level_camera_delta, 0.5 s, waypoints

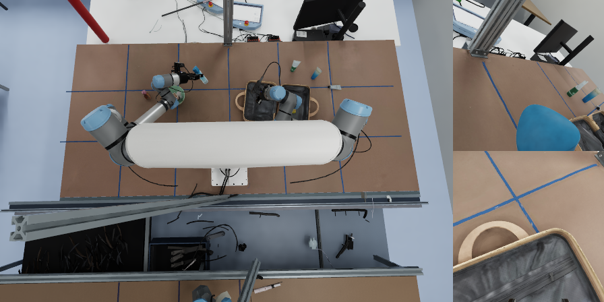R 225 1426 647, -15 90 41, 52 -28 81, 48. L -182 1426 787, 79 47 40, 62 -61 -49, 39. Camera 1620, 0 98 18, 100 0 0

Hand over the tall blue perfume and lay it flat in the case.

R353440523523523514501 L664460468483509467461
